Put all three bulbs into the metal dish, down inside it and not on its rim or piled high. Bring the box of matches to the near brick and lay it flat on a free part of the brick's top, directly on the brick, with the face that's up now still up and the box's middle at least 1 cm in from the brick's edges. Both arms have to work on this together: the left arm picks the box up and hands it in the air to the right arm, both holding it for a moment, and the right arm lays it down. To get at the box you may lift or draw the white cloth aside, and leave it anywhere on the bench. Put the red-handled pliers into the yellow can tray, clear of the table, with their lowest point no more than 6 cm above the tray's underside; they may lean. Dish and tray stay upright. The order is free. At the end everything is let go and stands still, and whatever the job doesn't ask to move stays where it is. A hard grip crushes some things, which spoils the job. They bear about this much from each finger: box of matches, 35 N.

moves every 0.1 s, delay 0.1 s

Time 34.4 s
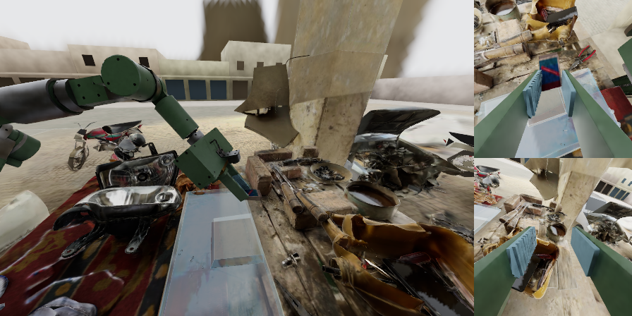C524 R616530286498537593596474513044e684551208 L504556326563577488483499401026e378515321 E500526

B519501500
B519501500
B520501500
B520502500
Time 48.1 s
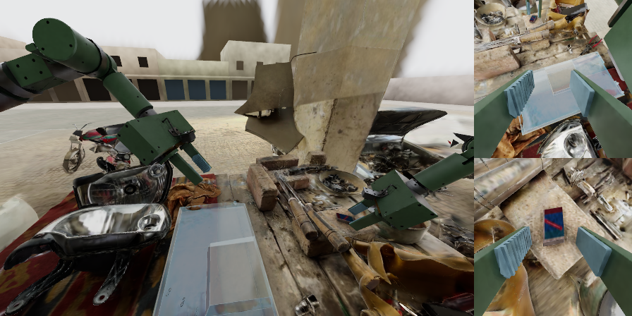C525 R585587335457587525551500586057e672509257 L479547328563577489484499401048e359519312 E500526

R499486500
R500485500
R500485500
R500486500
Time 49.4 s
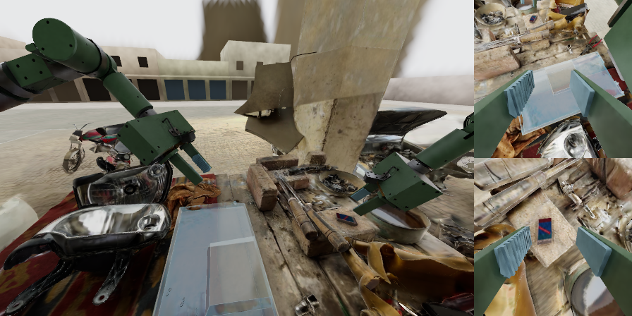C525 R588579343466591522542493591057e664504265 L479547328563577488483499401048e359519312 E500526

R504516553497477477500e451487571
R494521552495474478500e444497577
R484525546493474481500e442507574
R478527537492477485500e445515565
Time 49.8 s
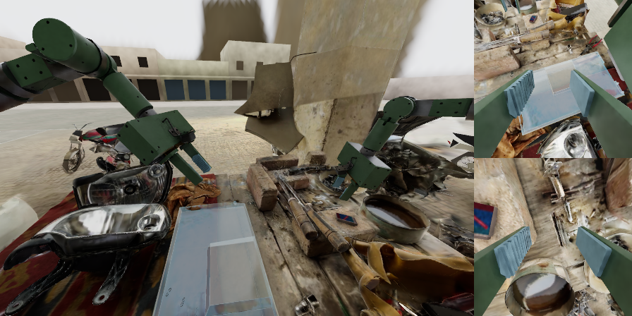C525 R587586365491599509503491600057e645501292 L479547328563577489484499401048e359519312 E500526

R478524525492482490500e455518549
R484517513495489494500e472513529
R493508505498496498500e488506512
R499502501
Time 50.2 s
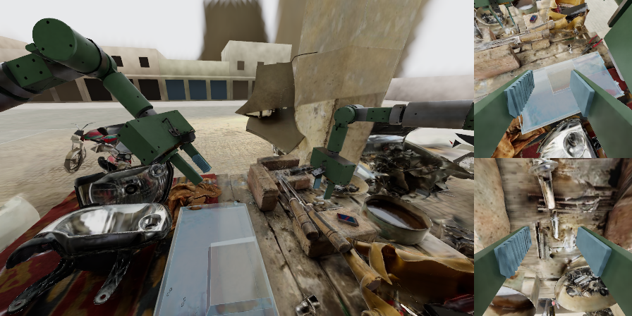C525 R580593372500600501484499599057e631506307 L479547328563577489484499401048e359519312 E500526

hold
hold
hold
R499506500500505500475
R498511500500509500475
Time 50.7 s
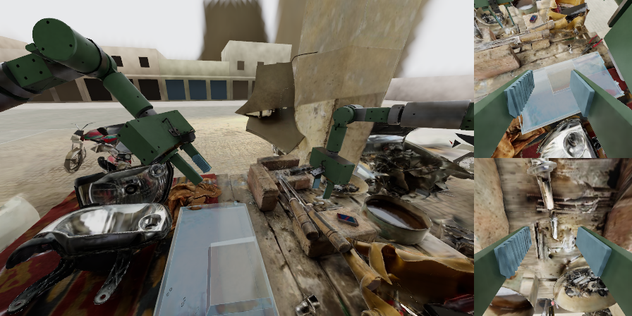C525 R581593372500600501488499599043e631506308 L479547328563577489483499401048e359519312 E500526

R498508500500506500490
R499507500500505500500
R498509500500507500500
R498509499500507500500
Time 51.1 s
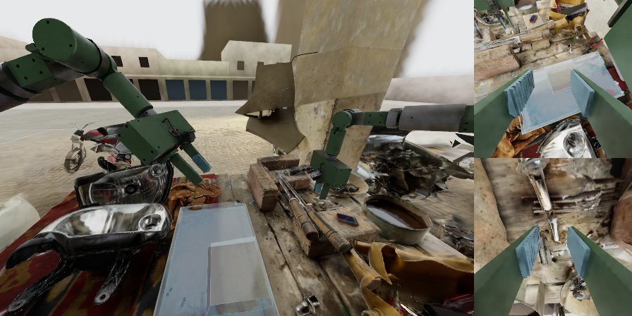C525 R580597372500600501498499600034e631507308 L479547328563577489484499401048e359519312 E500526

R499508499500505500500
R500507500500503500500
R500507500500502500500
R499506500500502500500
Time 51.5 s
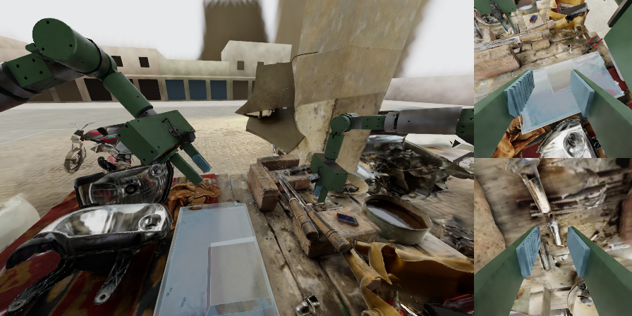C525 R580600372500600501504499600034e630507309 L479547328563577489484499401048e359519312 E500526

R499506500
R500506500
R500505500
R500504500
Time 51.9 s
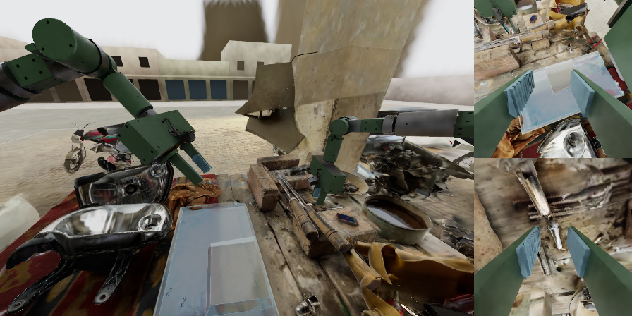C525 R579602372500600501505499600034e630508310 L479547328563577489484499401048e359519312 E500526

R500504500
R500504500
R500503500
R500503500
